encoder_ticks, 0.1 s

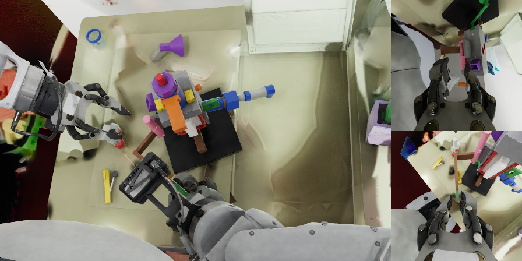R joints -39 -36 -5 -142 -50 38 41, 227 -2 168, 42 59 -69, 81 -58 0, 19. L joints -5 -32 25 -103 -128 43 -8, 337 112 190, -11 -72 -68, 96 -25 10, 32. Camera 105 -205 847, 31 25 -92, 11 -97 -23
1608,1635,1987,432,1483,2480,2518,19,1992,1685,2336,877,595,2535,1960,32

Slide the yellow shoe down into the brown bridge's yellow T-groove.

1608,1635,1987,432,1483,2480,2518,19,1964,1686,2344,828,647,2542,2021,33
